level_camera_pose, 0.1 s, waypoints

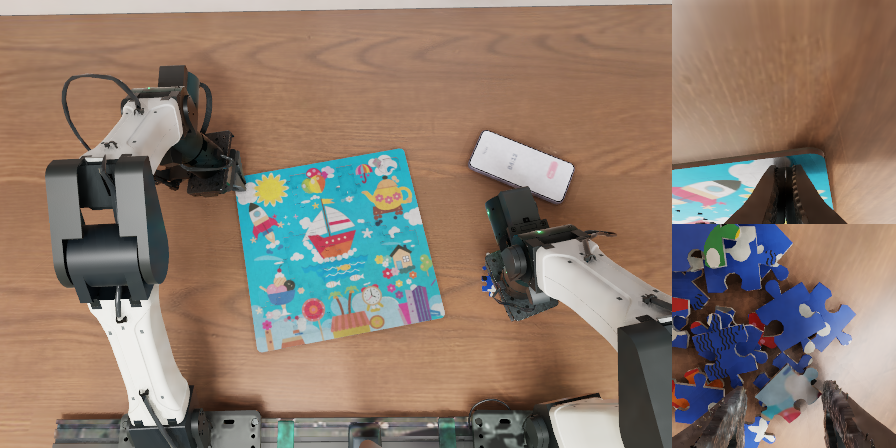R 269 868 189, 19 98 5, 34 -2 -94, 41. L -179 870 373, 36 93 -2, 7 0 100, 0. Camera 890, -1 95 33, 100 2 0
R567717297519598505534498406041 L455717343536593498507500600000

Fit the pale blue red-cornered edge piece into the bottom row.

R567718297519598502536495407042 L455720341535594494508503600000
